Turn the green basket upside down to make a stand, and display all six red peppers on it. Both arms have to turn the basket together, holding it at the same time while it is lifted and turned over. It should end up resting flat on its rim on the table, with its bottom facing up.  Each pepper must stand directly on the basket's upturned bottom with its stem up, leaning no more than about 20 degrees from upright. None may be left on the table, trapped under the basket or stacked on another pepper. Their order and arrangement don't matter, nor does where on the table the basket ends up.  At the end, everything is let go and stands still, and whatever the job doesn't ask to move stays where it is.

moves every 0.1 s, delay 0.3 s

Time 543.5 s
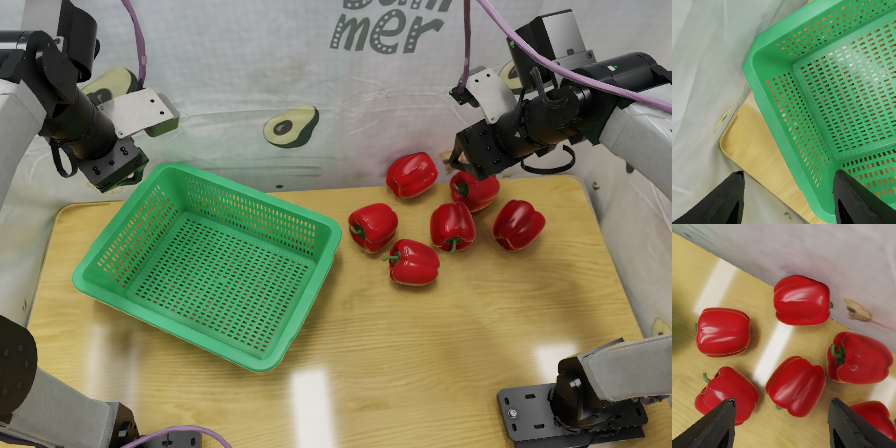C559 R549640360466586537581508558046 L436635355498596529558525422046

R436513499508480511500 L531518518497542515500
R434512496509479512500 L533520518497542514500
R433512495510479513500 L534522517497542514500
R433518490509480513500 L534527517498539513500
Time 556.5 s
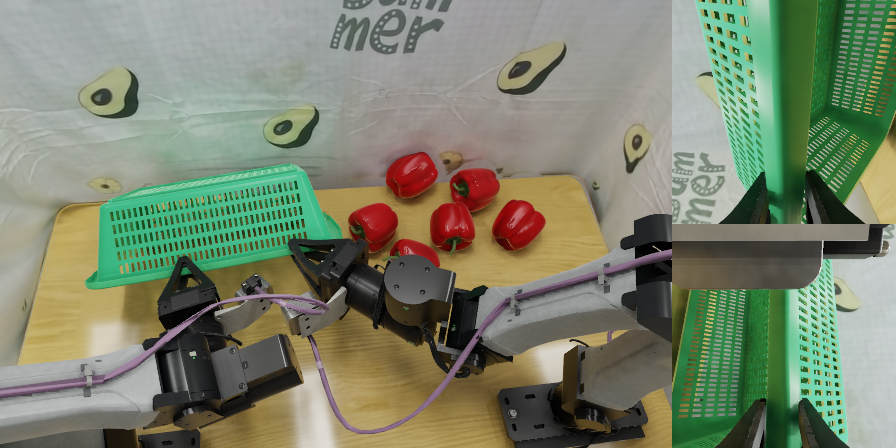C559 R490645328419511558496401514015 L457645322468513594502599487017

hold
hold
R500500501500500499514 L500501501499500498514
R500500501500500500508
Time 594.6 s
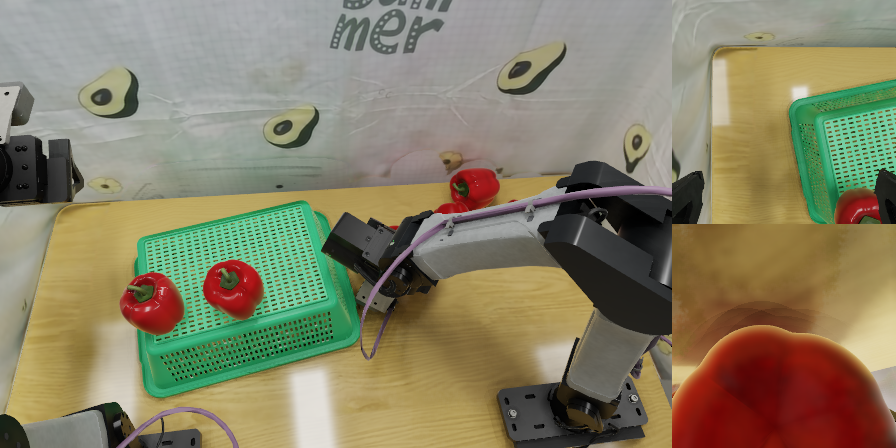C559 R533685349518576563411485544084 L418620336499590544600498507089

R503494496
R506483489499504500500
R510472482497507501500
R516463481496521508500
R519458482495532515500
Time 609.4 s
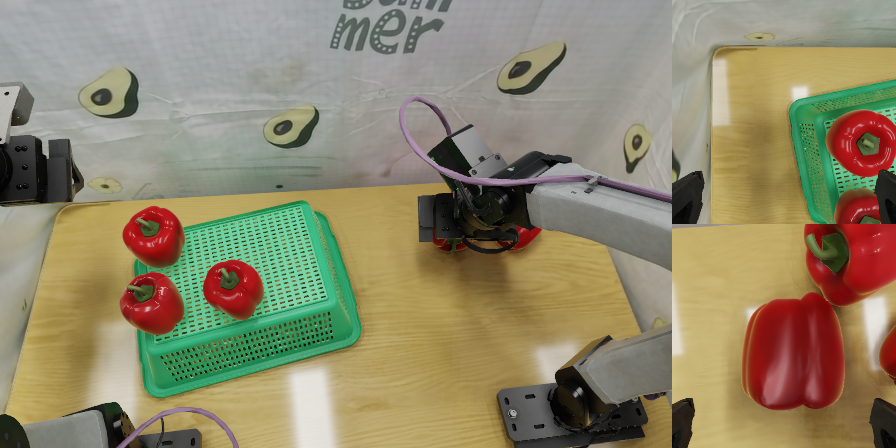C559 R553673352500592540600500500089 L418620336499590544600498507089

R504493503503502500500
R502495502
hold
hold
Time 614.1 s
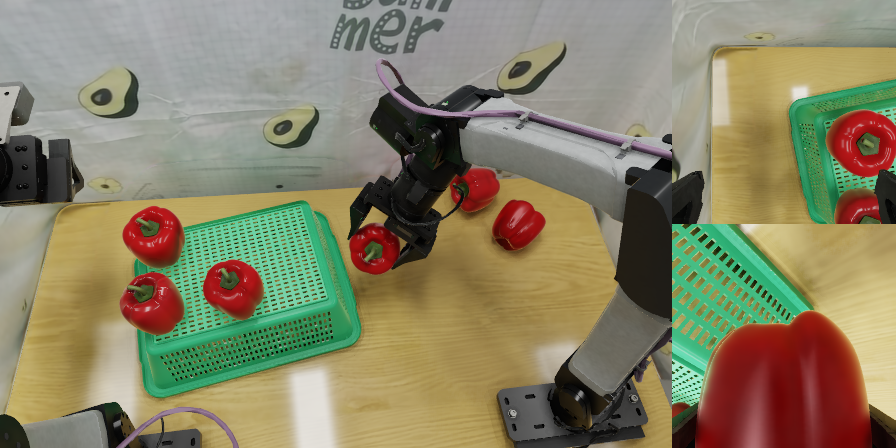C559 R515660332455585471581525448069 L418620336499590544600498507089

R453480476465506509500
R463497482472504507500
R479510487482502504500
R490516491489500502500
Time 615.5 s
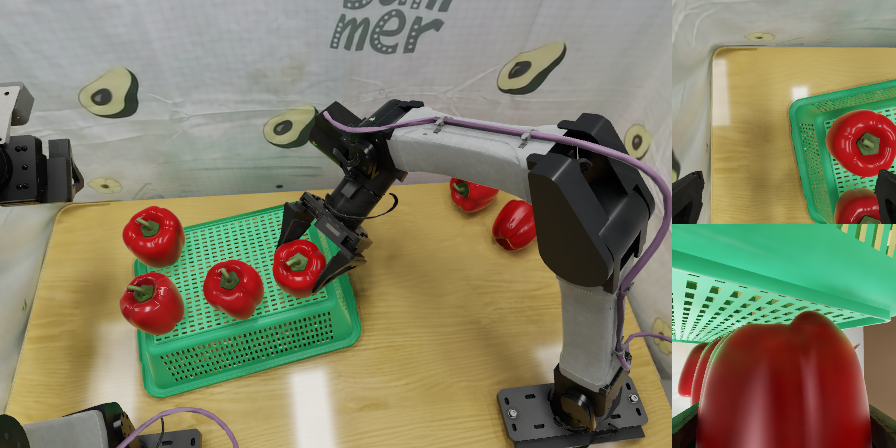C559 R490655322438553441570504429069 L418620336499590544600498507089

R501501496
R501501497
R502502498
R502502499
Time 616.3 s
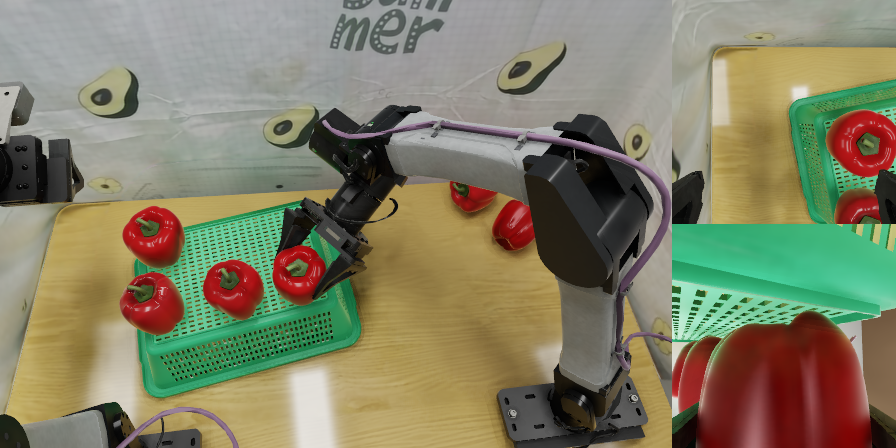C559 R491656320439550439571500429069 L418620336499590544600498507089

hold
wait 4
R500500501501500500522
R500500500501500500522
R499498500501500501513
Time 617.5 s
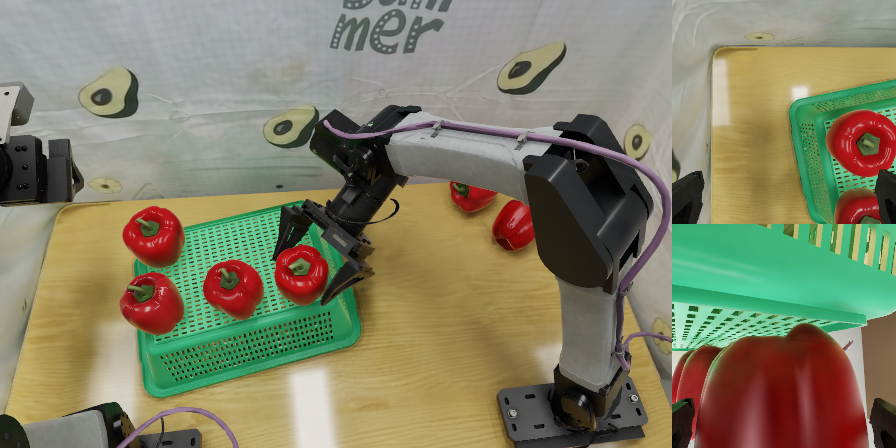C559 R492657320440552439570498429089 L418620336499590544600498507089

R517473506503495502500
R534467513516487504500
R550466517527480506500
R557474515535474506500
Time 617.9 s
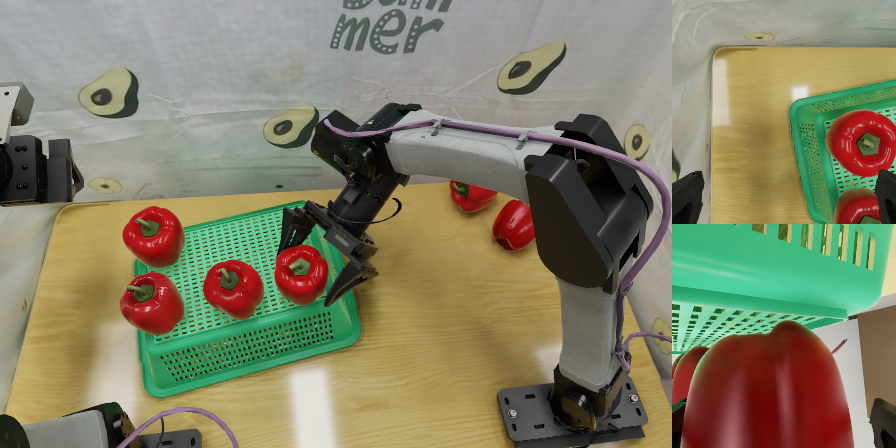C559 R493655319443553438571495430089 L418620336499590544600498507089

R557479511540470507500
R552485509540466507500
R548490510539464506500
R545498513536462504500
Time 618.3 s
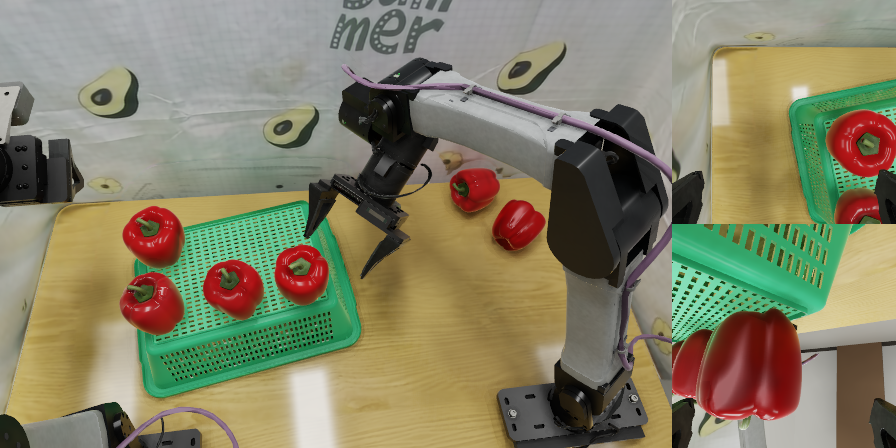C559 R506650326450565443581510442089 L418620336499590544600498507089

R543503516534461503500
R541507518532459501500
R539509519530457500500
R536510522527456499500
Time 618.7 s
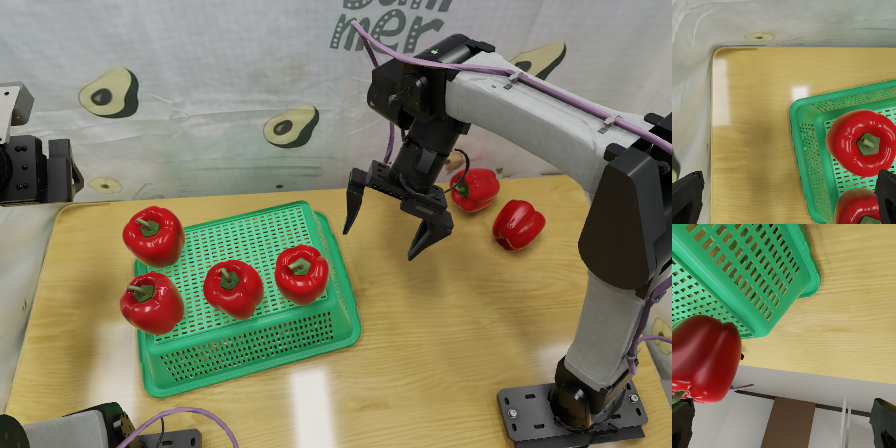C559 R520649330465582455593528478089 L418620336499590544600498507089

R534511525526455498500
R531511529524455497500
R529512531522454496500
R527511535520454495500
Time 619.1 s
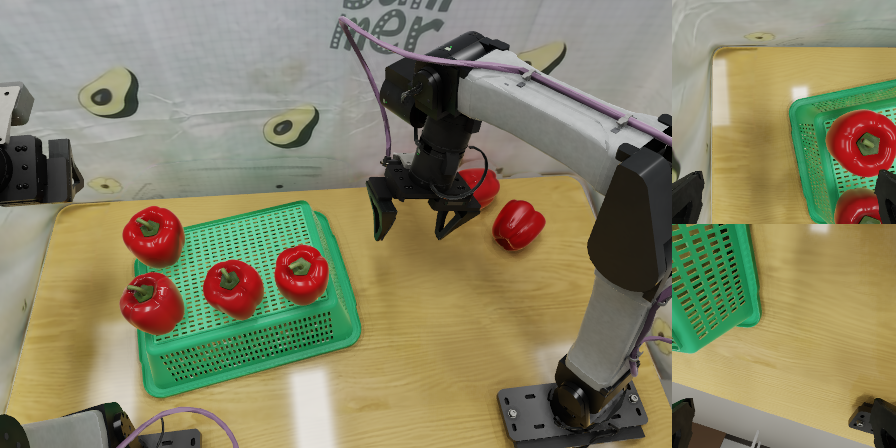C559 R532654335483593466594525522089 L418620336499590544600498507089

R526513536519453493500
R525514538516453491500
R524515539514453490500
R524514541513454488500
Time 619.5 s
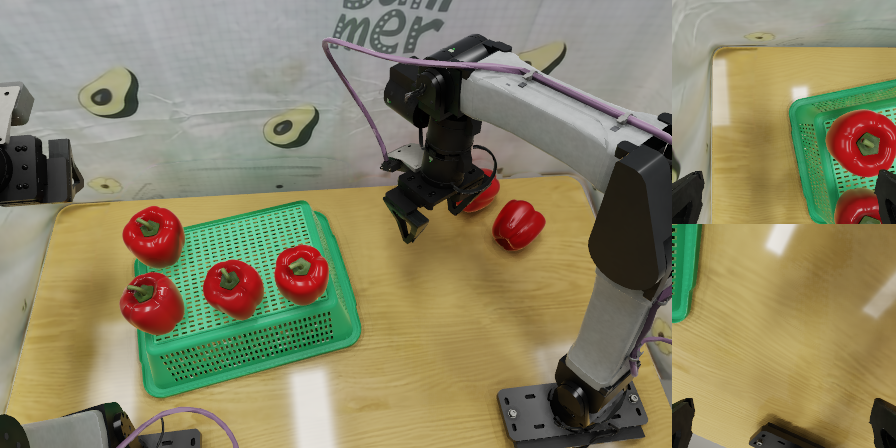C559 R541658343501598480577512562089 L418620336499590544600498507089

R524512541512454487500
R523509542511454485500
R523507544510454484500
R523504545509455481500
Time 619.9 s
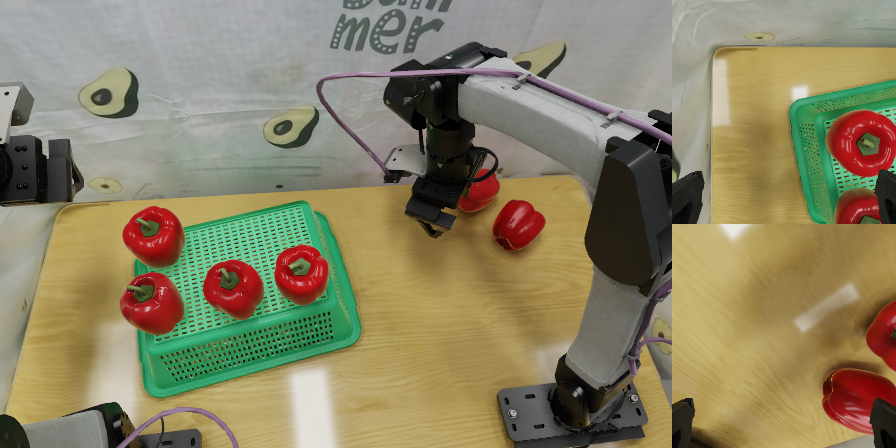C559 R549662352517598495544496590089 L418620336499590544600498507089

R524502545509456480500
R523501543508460479500
R523501541507463479500
R520505531505475485500
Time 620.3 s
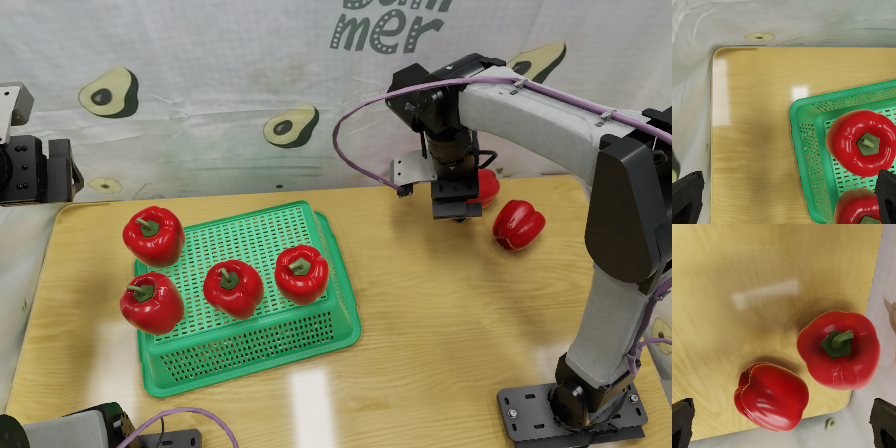C559 R556665362532594514501485599089 L418620336499590544600498507089

R517511520503485491500
R509507514502492496500
R503503511503495498500
R499498510503496500500
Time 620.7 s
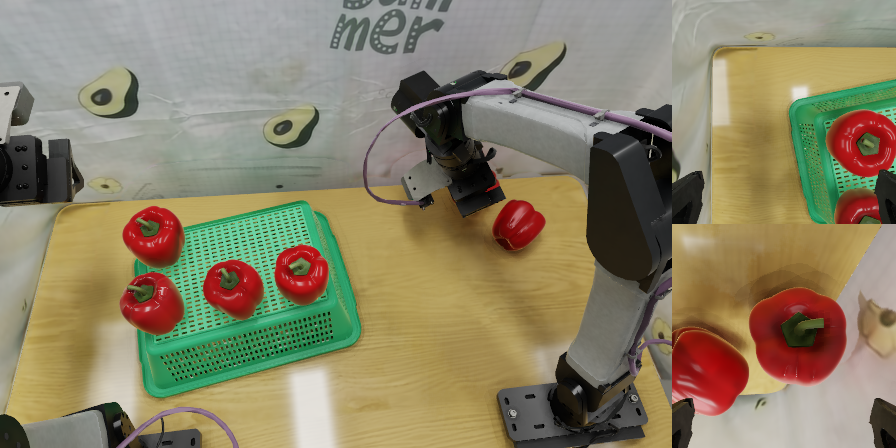C559 R563668370542586527468486594089 L418620336499590544600498507089

R499499508503497500500
R499499506502498500500
R500499506
R500499505
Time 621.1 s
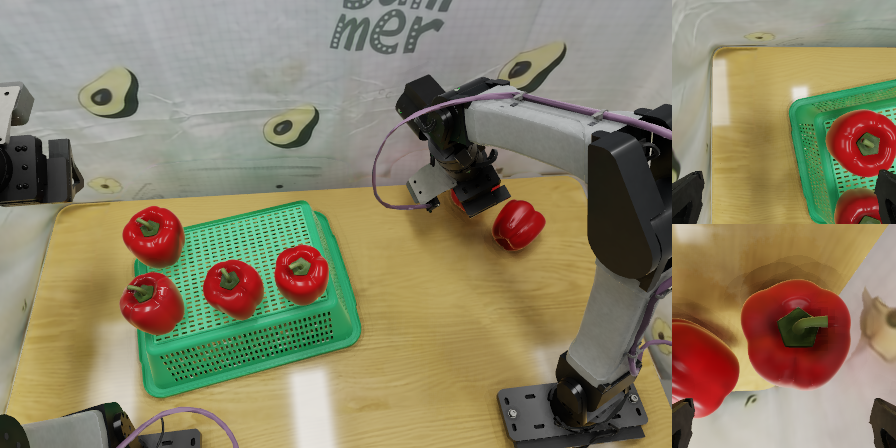C559 R565670372544585529464486592089 L418620336499590544600498507089

R500499503
hold
hold
hold
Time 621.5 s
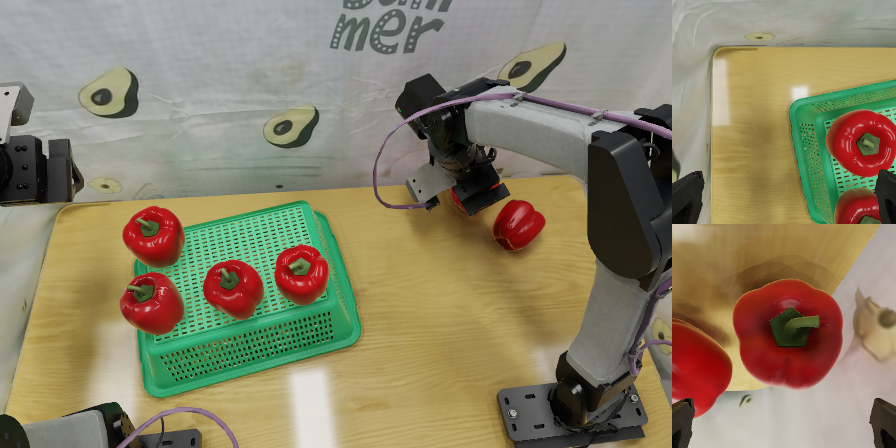C559 R565670373543585531462485592089 L418620336499590544600498507089

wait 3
R501508508502500502500
R501516516504501503500
R504529519504500502500
R504538518503500502500
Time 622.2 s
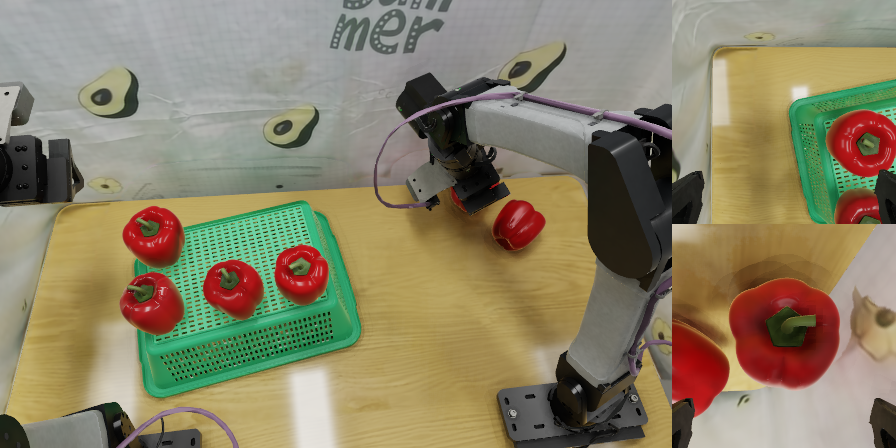C559 R565670373543585532462485591089 L418620336499590544600498507089

R505538512501499501500
R504532510500499501500
R502522508500499501500
R501516505499500501500
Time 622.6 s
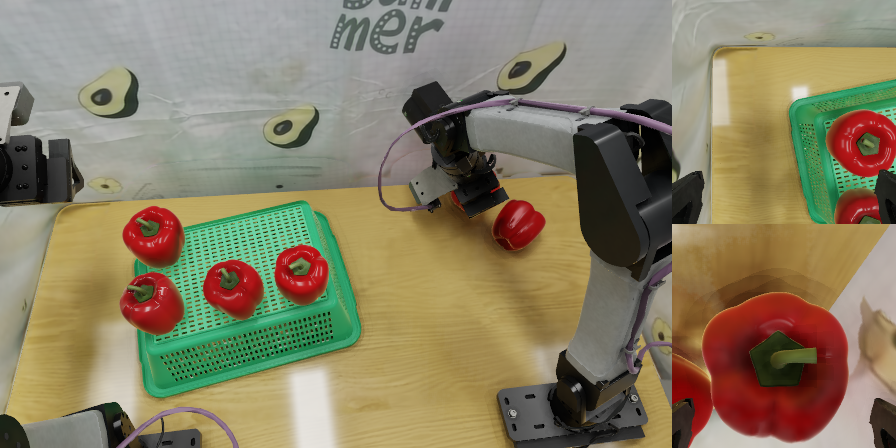C559 R568678377543584532464483592089 L418620336499590544600498507089

R499511502
R498507501
R498505500
R498504500
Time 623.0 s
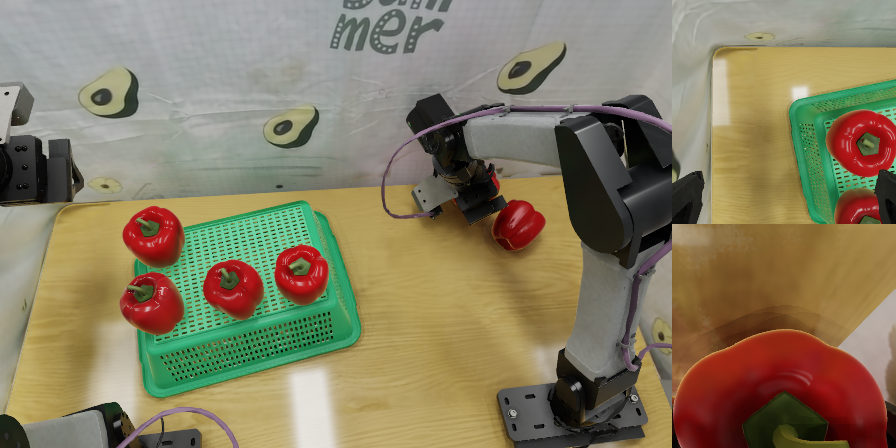C559 R570685378544584531464484592089 L418620336499590544600498507089

R498504500
R498504499
R498504499
R498503499
R498502500
hold
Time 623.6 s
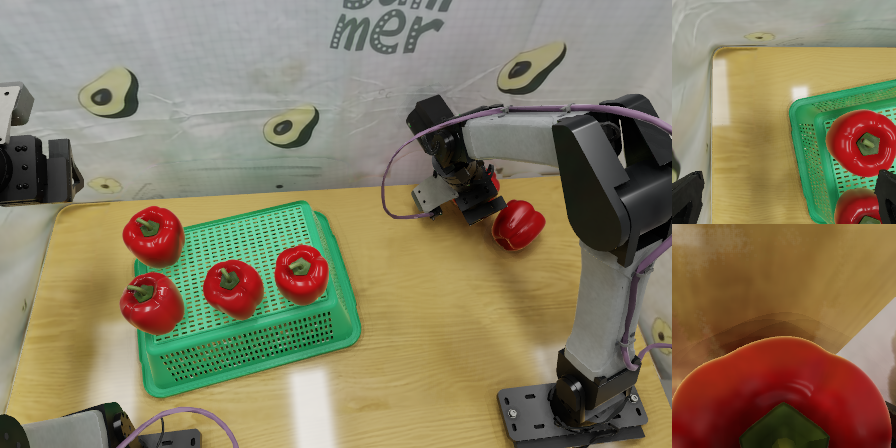C559 R570686378544584531464484592089 L418620336499590544600498507089

hold
hold
hold
hold
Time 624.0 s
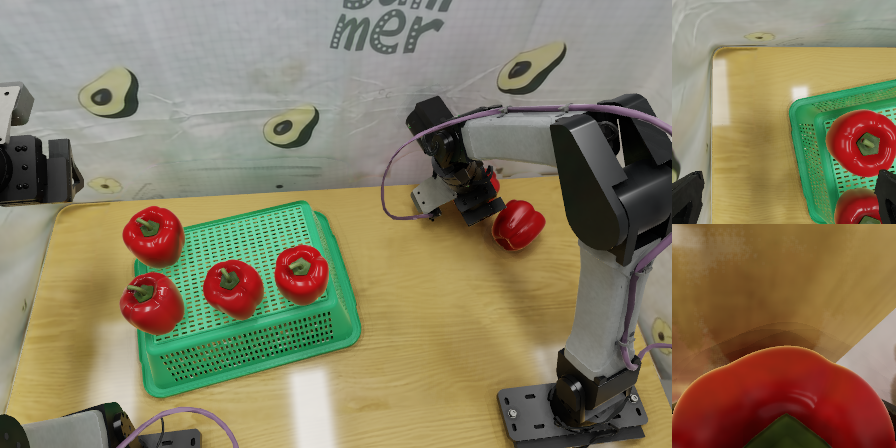C559 R569687378543585531464485592089 L418620336499590544600498507089

R500499501501500500495
R500500501501500500495
R500500501501500500493
R501500500500500500493
R501491496499500500493
R500481493497501500493
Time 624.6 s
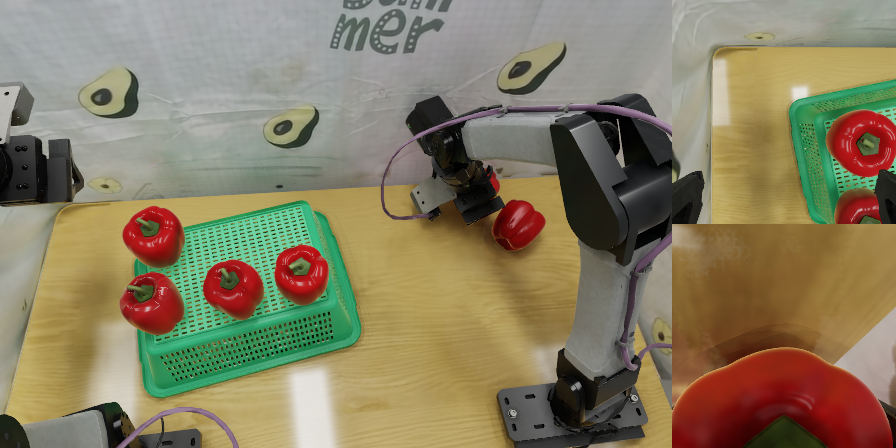C559 R569687378543585531464484592084 L418620336499590544600498507089

R488464477494507503493
R474446463491513508493
R458438449491520512493
R450440437489525514493
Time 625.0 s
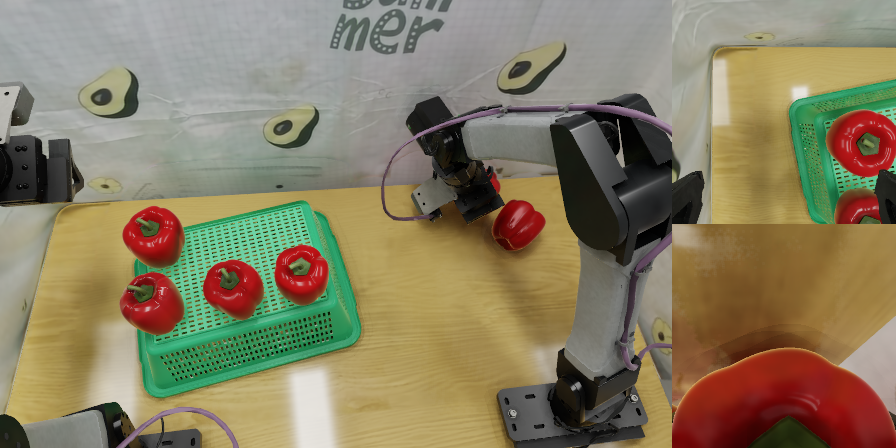C559 R570686377544586528464488593074 L418620336499590544600498507089

R445448434488524515493
R444454437488523516493
R435458452490516520495
R426461466493511524506
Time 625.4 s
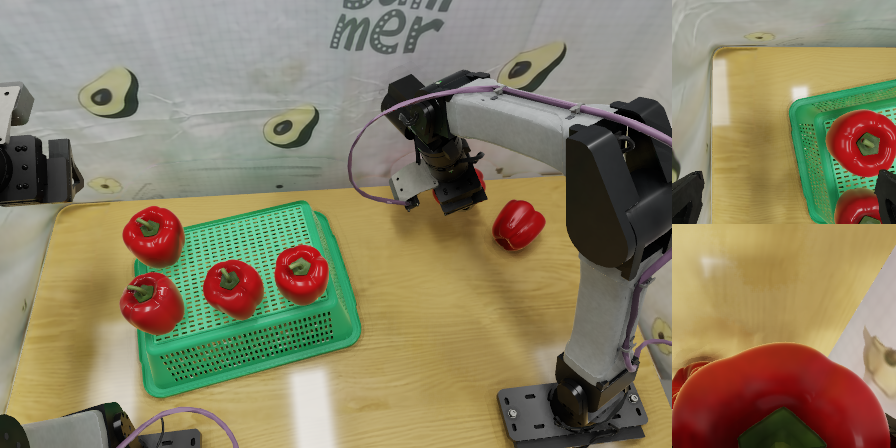C559 R555671367536592517478491597070 L418620336499590544600498507089

R418466483496503528500
R414474494497497531500
R412479501498492532500
R410478507500490534500
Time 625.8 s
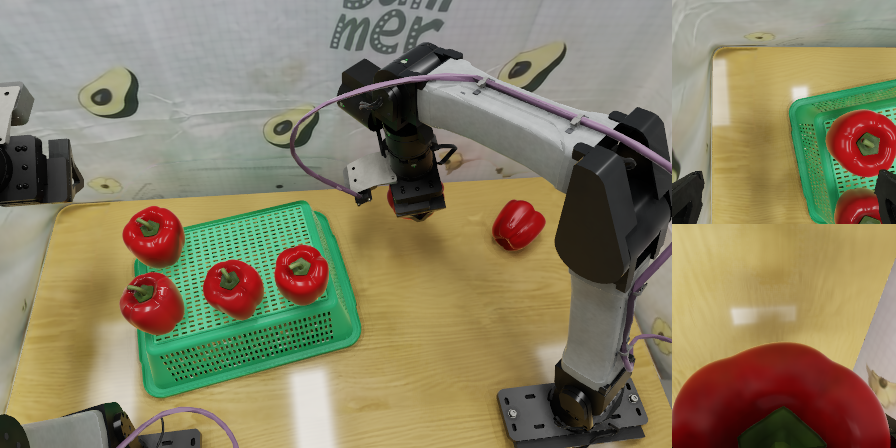C559 R533658356516598509489493599069 L418620336499590544600498507089

R406475506501489535500
R404472503501487537500
R404473493497488537500
R404473485493489537500
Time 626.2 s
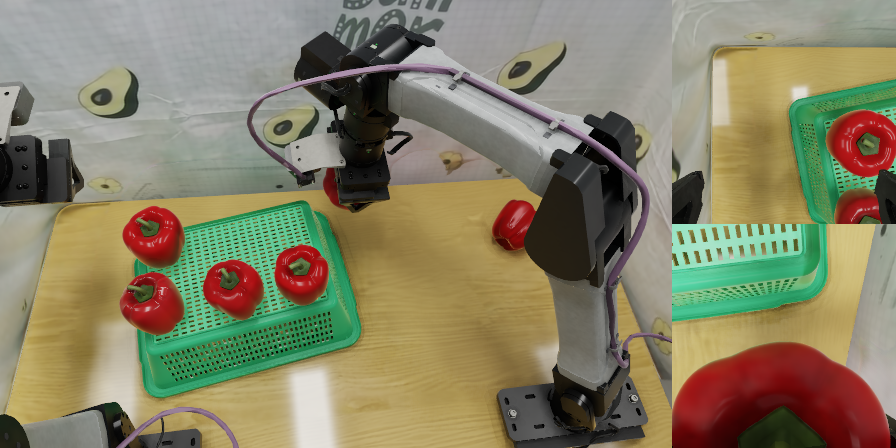C559 R508652356487599508485490598069 L418620336499590544600498507089

R408481474487492534500
R412487466482494531500
R431502467483496523500
R448512474487497518500
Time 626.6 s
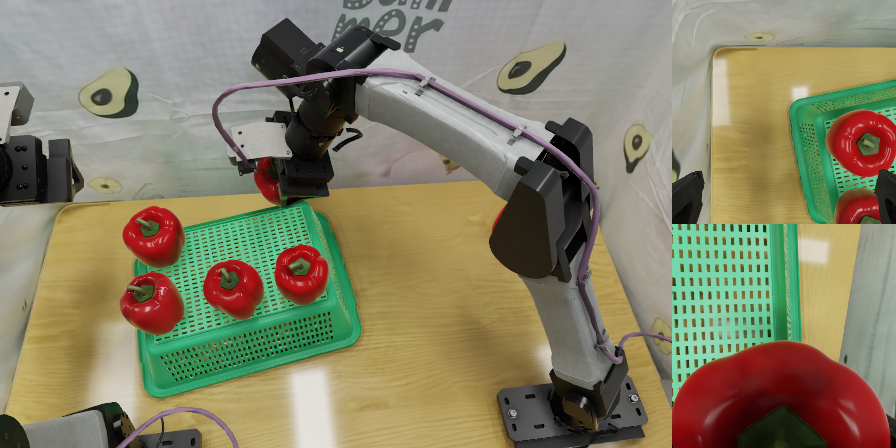C559 R482648355456590501477488597069 L418620336499590544600498507089

R470516484492499511500
R484518491495500507500
R490510495497500505500
R492504495498500504500
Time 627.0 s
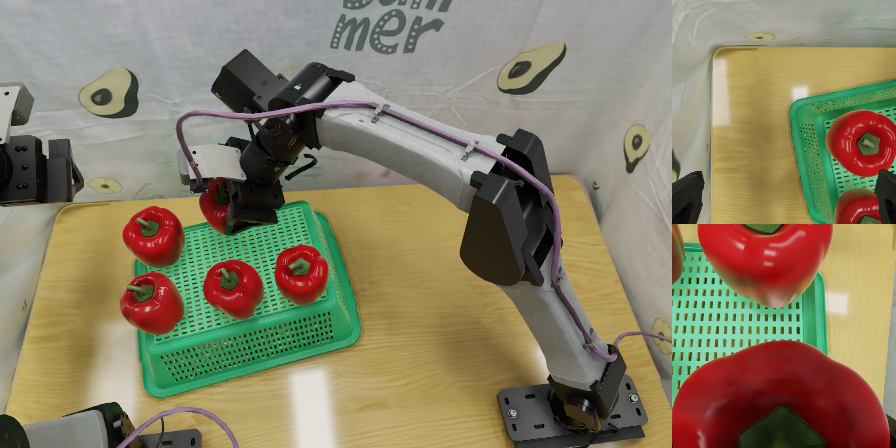C559 R464654345443581486474498597069 L418620336499590544600498507089

R493499495498500504500
R495498495498500503500
R496498495
R497498495
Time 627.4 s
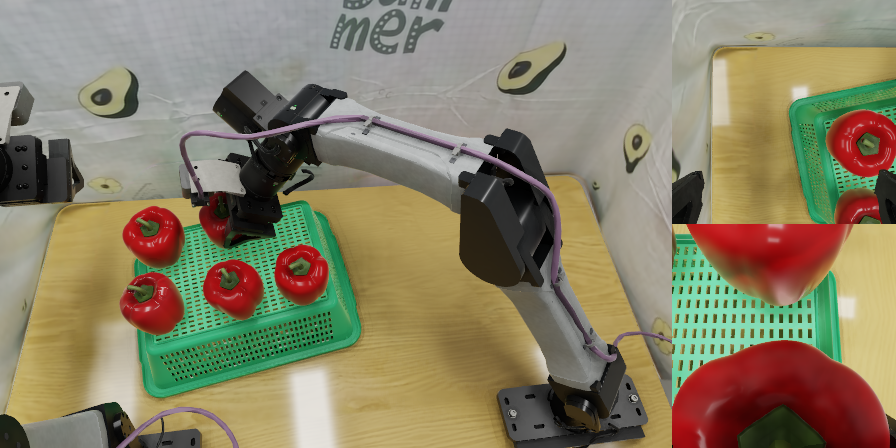C559 R463659344441579484474500597069 L418620336499590544600498507089

R497498495
R497499495
R498498495
R499498495
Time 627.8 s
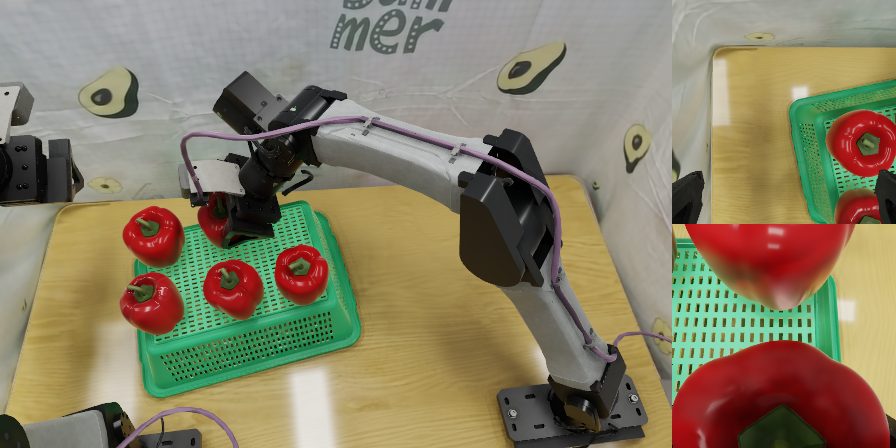C559 R463659344441579483474500596069 L418620336499590544600498507089

R499498496
R499498496
R499499496
R499498496
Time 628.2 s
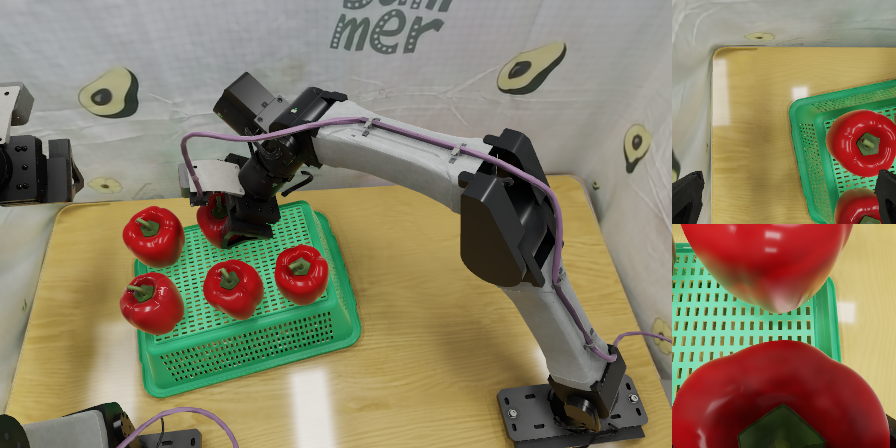C559 R462659344440578483475501597069 L418620336499590544600498507089

R500499496
R500499498
hold
hold
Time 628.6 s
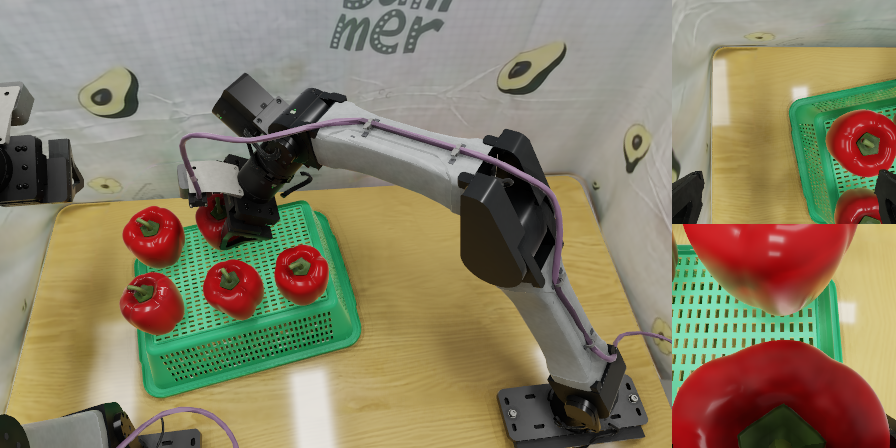C559 R462659343440578483474501597069 L418620336499590544600498507089

hold
hold
hold
hold
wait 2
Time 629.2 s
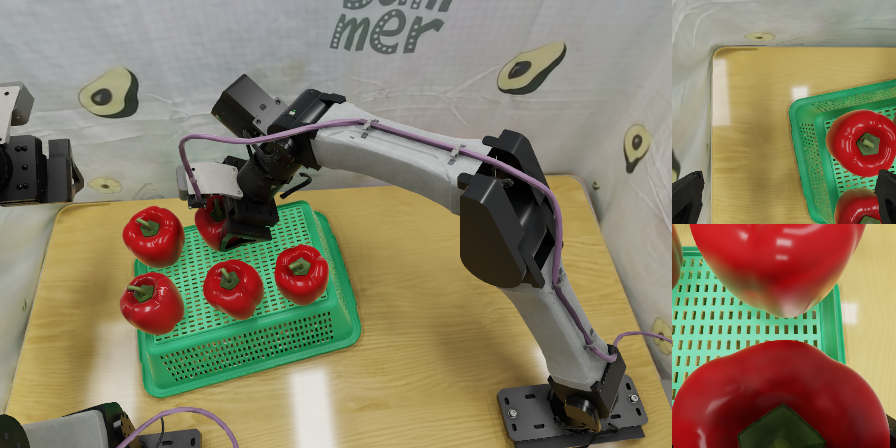C559 R462659343440578482474502597069 L418620336499590544600498507089

R500499501500500500521
R500498501501500500521
R499497502501500500513
R496496503
R498493504
R499490504
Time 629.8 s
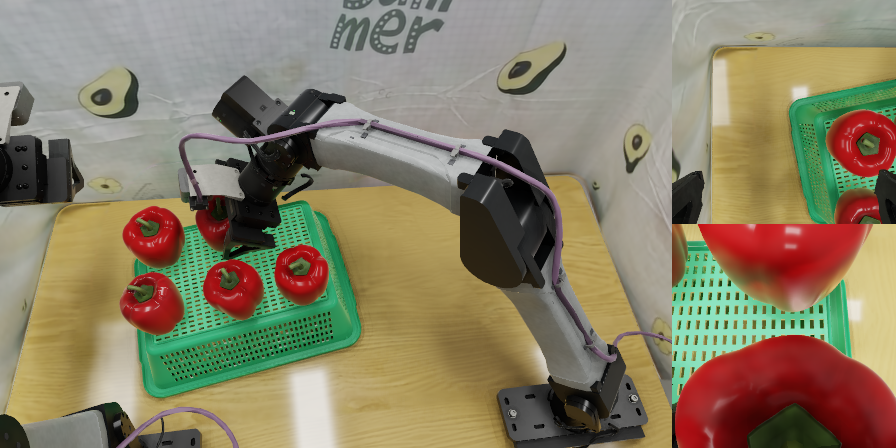C559 R463660342441579481474504596089 L418620336499590544600498507089

R509483502499502498500
R518473501496505495500
R535462499489516489500
R551457496482527482500
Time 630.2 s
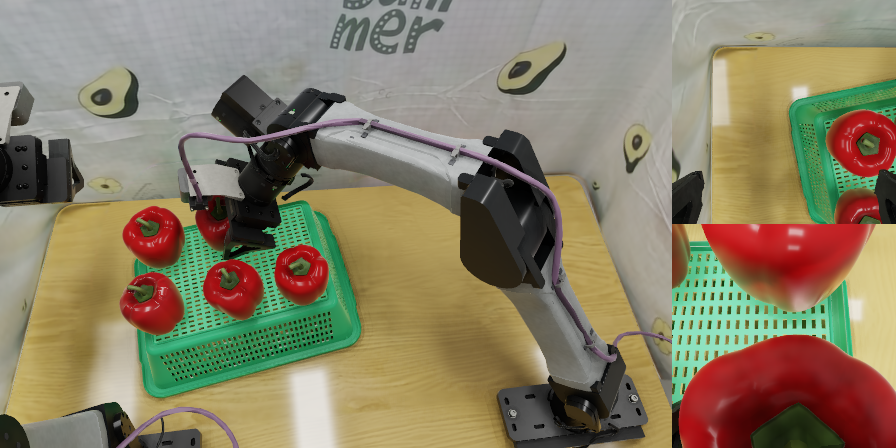C559 R463660341442579481474504596089 L418620336499590544600498507089

R561461498480535479500
R562465501481538479500
R564476503482539478500
R565485505483539478500
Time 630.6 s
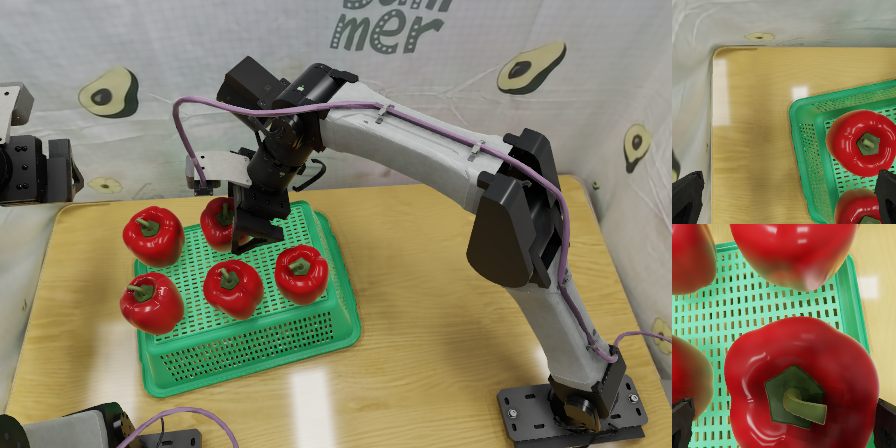C559 R471651340448583479488517598089 L418620336499590544600498507089

R570493510485540478500
R575496512486540479500
R582501513487540479500
R585503514488540479500
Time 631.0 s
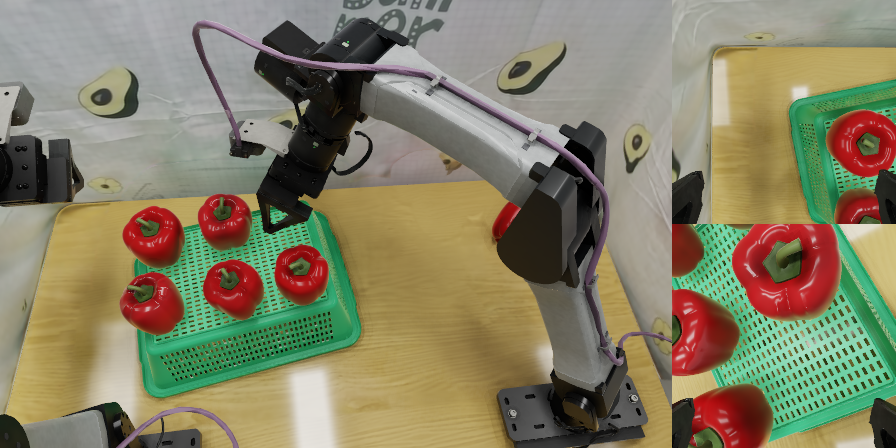C559 R488642341458589481527532591089 L418620336499590544600498507089

R587507511488540480500
R588509509489540481500
R588513505489541481500
R587514503490541482500
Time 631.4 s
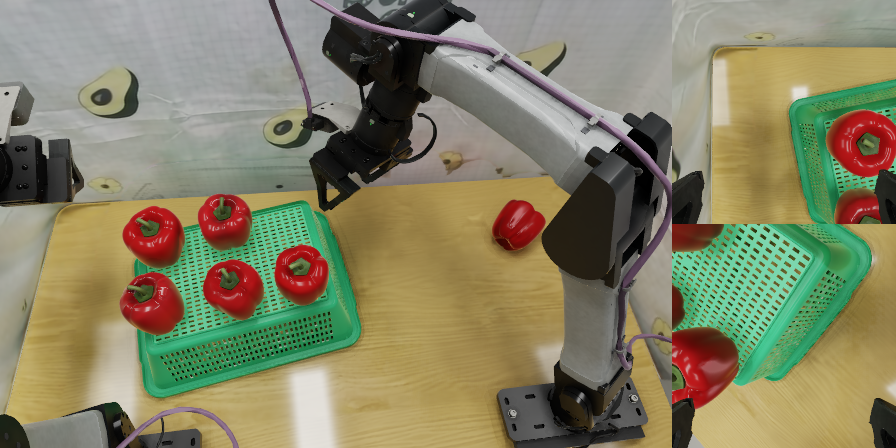C559 R511642346468593484566534567089 L418620336499590544600498507089

R584517500491541483500
R582520499492542483500
R576523502494543484500
R571525508497543484500
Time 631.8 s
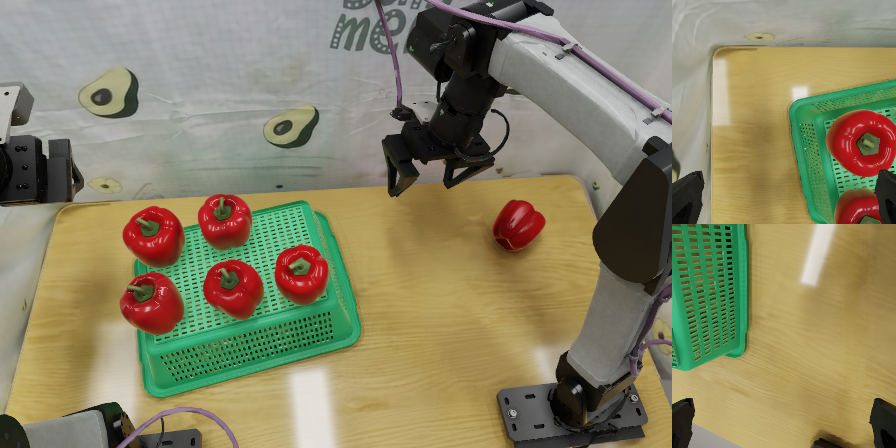C559 R538646350478596483592526529089 L418620336499590544600498507089

R566528516501544485500
R564530523503545485500
R560533529506543486500
R557535533507541487500
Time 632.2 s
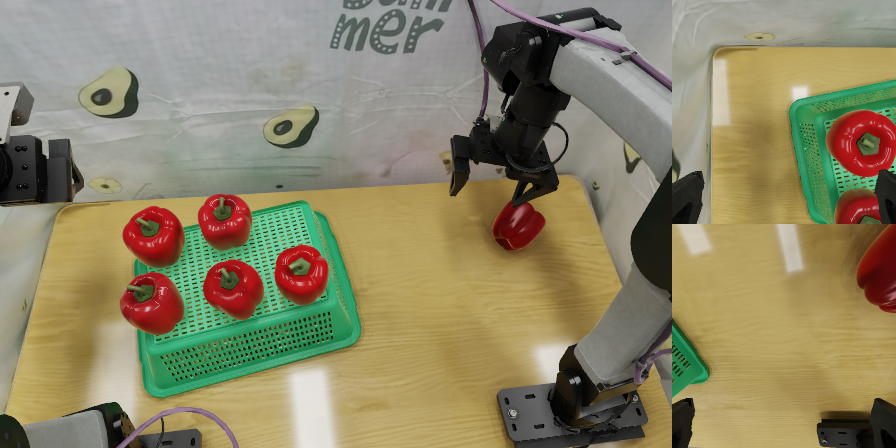C559 R561653350484597483598513483089 L418620336499590544600498507089

R543537520503529490500
R530538507499518492500
R518529500497509494500
R511518499498505496500
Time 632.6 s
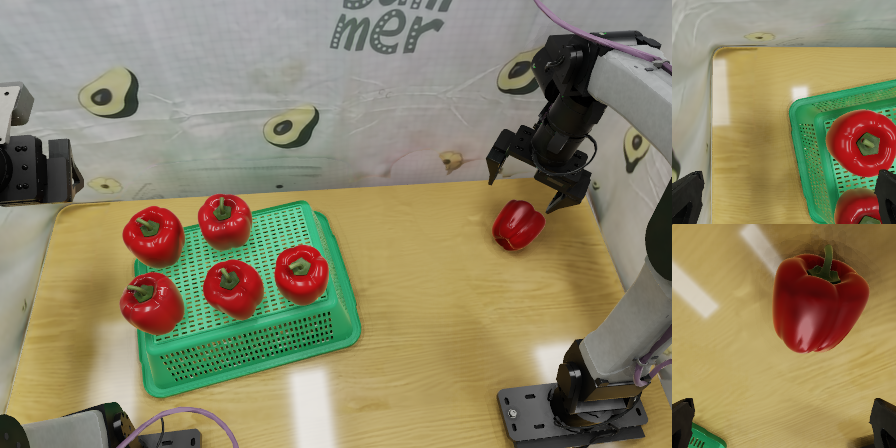C559 R578662358489599493583506444089 L418620336499590544600498507089

R510509501499503496500
R509508499498502496500
R509508497497502496500
R509508497497501496500
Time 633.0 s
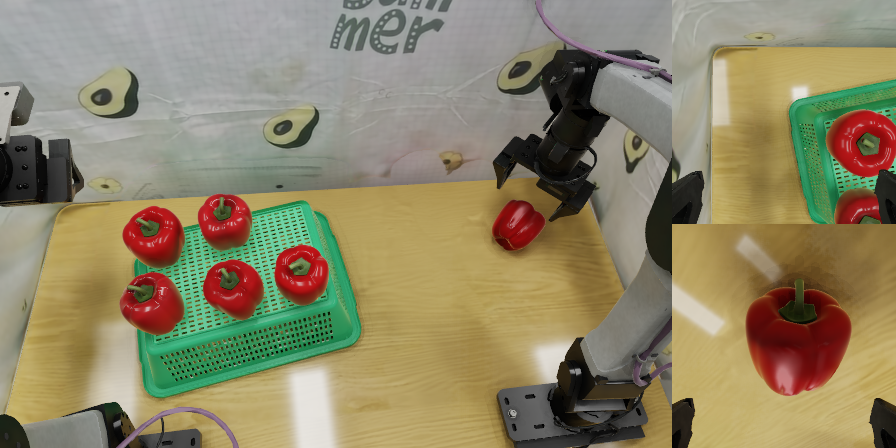C559 R582669359490599494577504436089 L418620336499590544600498507089

R508507497498501497500
R506505497
R503502498
hold
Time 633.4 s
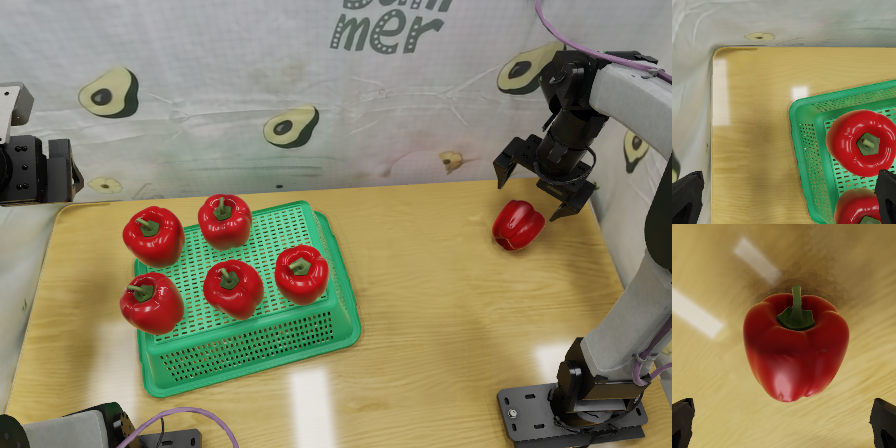C559 R583670360492599493576502435089 L418620336499590544600498507089

hold
hold
hold
R500510506502501500500
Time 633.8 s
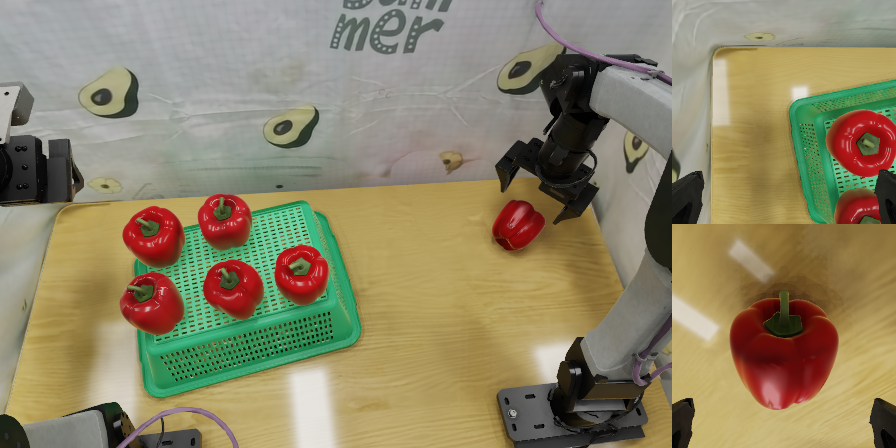C559 R584671359494600492576500435089 L418620336499590544600498507089

R501520513505502500500
R500534511504502500500
R500541509504501500500
R499537504502501500500
R499531503502500500500
R499520502501500500500
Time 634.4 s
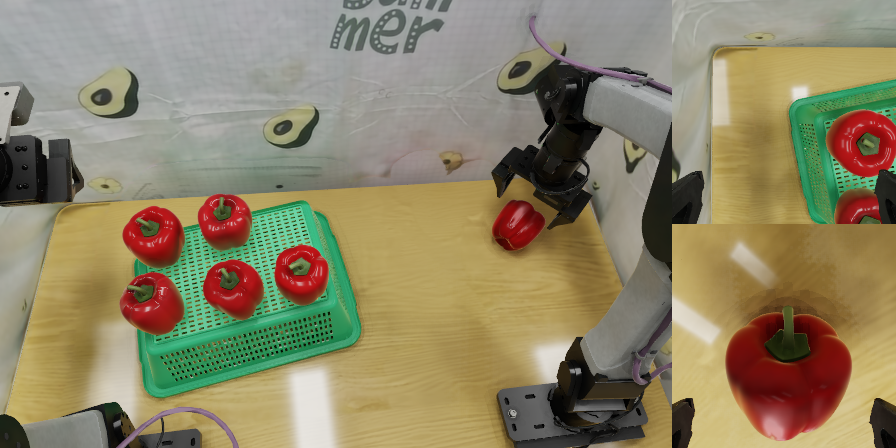C559 R584678360494600493575500434089 L418620336499590544600498507089

R499515500500500500500
R499508500
R499504500
hold
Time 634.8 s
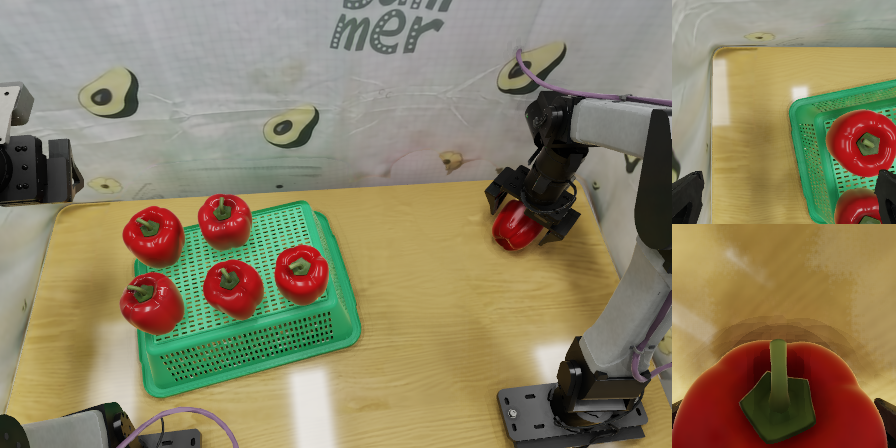C559 R584688358494599492575499434089 L418620336499590544600498507089

hold
hold
hold
hold
